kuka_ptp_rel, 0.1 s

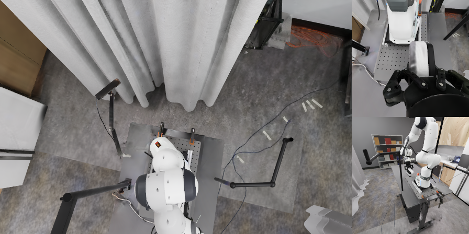R joints 137 2 57 -149 3 120 9, -270 -95 142, 54 5 -84, 8 -100 -1, 75. Camera -9 -26 1604, 18 3 -98, 17 -98 0

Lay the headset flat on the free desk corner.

PTP_REL {A1 0.05, A2 -0.65, A3 0.14, A4 -0.21, A5 0.23, A6 -0.05, A7 -0.23}
GRIP(35.7)
